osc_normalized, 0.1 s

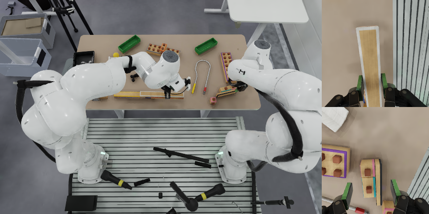R 385 -431 70, 0 0 -100, -97 -25 0, 69. L 321 -31 79, 0 2 -100, -100 3 0, 32. Camera -192 -1 1043, 41 1 -91, 0 -100 -1

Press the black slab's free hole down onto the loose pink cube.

[0.000, 0.000, 0.000, 0.000, 0.000, 0.000, -0.67, 0.019, -0.024, -0.033, 0.000, 0.000, 0.000, 1.00]
